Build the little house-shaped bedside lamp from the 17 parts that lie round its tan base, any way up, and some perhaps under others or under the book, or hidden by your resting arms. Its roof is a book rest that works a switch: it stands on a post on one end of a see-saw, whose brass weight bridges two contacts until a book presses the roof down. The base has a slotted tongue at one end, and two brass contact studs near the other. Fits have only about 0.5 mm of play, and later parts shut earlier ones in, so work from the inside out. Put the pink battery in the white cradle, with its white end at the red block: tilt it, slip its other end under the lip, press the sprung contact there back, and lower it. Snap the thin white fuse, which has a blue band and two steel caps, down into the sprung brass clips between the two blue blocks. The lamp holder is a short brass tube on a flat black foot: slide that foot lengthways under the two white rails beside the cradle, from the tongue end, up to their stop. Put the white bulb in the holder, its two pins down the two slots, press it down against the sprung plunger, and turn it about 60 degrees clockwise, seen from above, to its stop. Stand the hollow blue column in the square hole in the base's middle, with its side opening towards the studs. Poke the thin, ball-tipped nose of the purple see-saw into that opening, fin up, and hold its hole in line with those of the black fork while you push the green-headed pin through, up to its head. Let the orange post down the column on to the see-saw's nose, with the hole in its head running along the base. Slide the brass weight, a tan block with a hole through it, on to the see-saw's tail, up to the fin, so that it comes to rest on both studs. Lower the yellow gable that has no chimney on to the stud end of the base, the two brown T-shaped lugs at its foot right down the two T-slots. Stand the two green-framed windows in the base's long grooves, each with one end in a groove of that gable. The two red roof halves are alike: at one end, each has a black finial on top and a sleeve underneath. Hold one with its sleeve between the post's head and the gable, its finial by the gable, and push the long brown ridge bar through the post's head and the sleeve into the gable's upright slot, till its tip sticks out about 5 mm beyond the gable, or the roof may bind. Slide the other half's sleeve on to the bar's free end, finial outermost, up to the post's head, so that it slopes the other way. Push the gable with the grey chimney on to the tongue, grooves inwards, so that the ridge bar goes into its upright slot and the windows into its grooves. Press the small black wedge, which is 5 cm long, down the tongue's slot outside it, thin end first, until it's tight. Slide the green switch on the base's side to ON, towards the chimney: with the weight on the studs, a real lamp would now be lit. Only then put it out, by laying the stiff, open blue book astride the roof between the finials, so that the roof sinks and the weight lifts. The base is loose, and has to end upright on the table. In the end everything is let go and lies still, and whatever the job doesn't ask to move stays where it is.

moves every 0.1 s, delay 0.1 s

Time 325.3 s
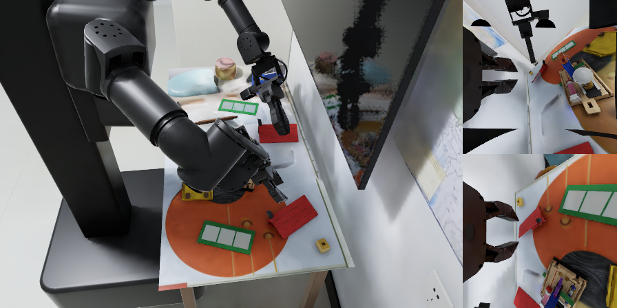C546 R545727424554584510487497599061e491614355 L548707476528552420561555557021e482613569

R518509477500497495500e490503491
R521513467499497495500e488504490
R511509479
R512508480500498498500
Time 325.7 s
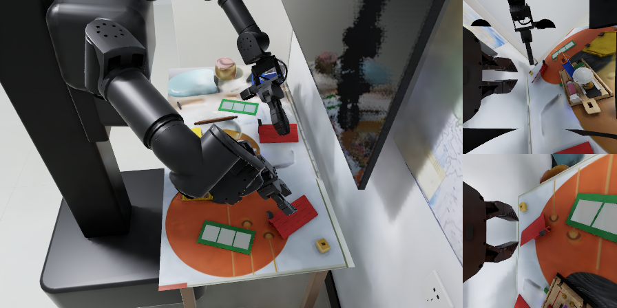C546 R551730417558581513483497598061e489615352 L548707476528552420561555557021e482613569

R517510478501496496500
R520514466499497495500
R510510479499498497500
R511509479499498498500
